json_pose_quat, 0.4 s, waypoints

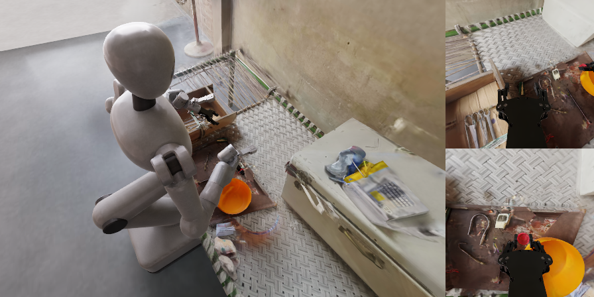R 366 -140 116, 39 0 -92, 0 -100 0, 30. L 410 201 220, 69 -37 -62, -47 -88 0, 68. Camera -70 -630 1181, 32 51 -80, 85 -53 1
{"right": {"position": [0.366, -0.140, 0.116], "rotation": [0.001, 0.980, -0.002, 0.198], "gripper": 0.030}, "left": {"position": [0.410, 0.201, 0.220], "rotation": [0.107, 0.872, -0.220, 0.424], "gripper": 0.068}}

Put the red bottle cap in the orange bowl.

{"right": {"position": [0.275, -0.199, 0.113], "rotation": [0.000, 0.981, -0.002, 0.192], "gripper": 0.018}, "left": {"gripper": 0.069}}
